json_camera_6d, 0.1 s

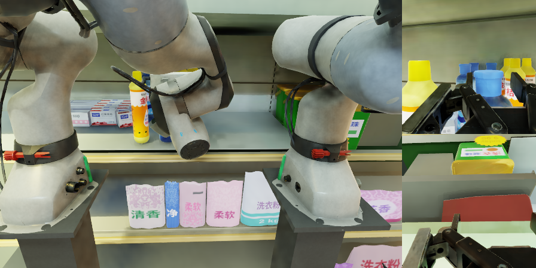R 482 -299 633, -2 60 80, -100 1 -4, 88. L -107 -173 823, -27 -61 74, 96 -9 27, 53. Camera 369, 2 -92 -38
{"right": {"position": [0.482, -0.299, 0.633], "rotation": [0.032, 0.796, -0.604, -0.999, 0.011, -0.039], "gripper": 0.088}, "left": {"position": [-0.107, -0.173, 0.823], "rotation": [0.099, -0.786, -0.610, 0.957, -0.093, 0.275], "gripper": 0.053}}

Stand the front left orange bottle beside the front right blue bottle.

{"right": {"position": [0.482, -0.299, 0.633], "rotation": [0.032, 0.796, -0.604, -0.999, 0.011, -0.039], "gripper": 0.088}, "left": {"position": [-0.108, -0.175, 0.822], "rotation": [0.094, -0.787, -0.610, 0.957, -0.099, 0.274], "gripper": 0.053}}
